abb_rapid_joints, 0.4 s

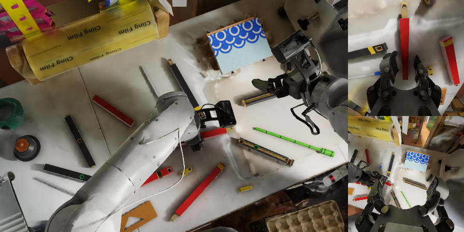R joints -58 -23 103 -121 -15 14 79, 458 -353 263, 80 20 -57, 24 -97 0, 121. L joints 158 105 -149 -53 -16 -36 -50, 421 -162 27, -3 -26 -96, -99 14 -1, 41. Camera 200 2 1063, 28 -12 -95, -39 -92 0
T_ROB_R: MoveAbsJ [-58.3,-23.0,102.7,-121.4,-15.3,13.7,78.9], vmax, fine, tool0;
T_ROB_R: g_MoveTo 120.6;
T_ROB_L: MoveAbsJ [158.0,105.1,-149.4,-53.3,-16.3,-36.5,-49.5], vmax, fine, tool0;
T_ROB_L: g_MoveTo 40.6;

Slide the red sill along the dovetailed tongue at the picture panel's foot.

T_ROB_L: MoveAbsJ [159.0,105.8,-148.9,-52.5,-15.7,-36.3,-48.9], vmax, fine, tool0;
T_ROB_L: g_MoveTo 36.3;
